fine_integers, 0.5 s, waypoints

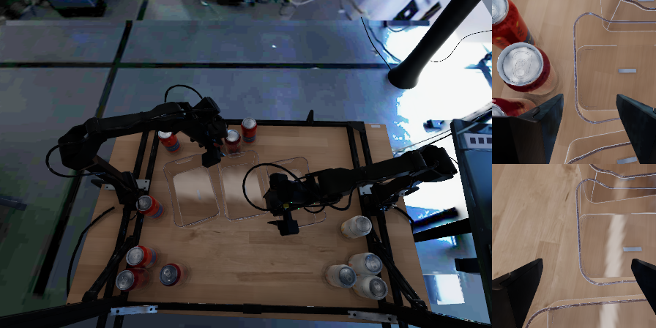R -66 -47 155, -6 60 -80, 99 16 4, 80. L 145 121 165, 1 -49 -87, -98 -17 8, 46. Camera -253 22 916, 41 1 -91, 2 -100 0
-6600,-4666,15478,-16768,-20052,-6045,7980,14501,12122,16492,20997,-17259,4604,4648

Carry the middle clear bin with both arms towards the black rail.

-7327,-2377,14939,-16898,-21343,-5518,7980,16506,10908,15503,22133,-17663,3157,4604
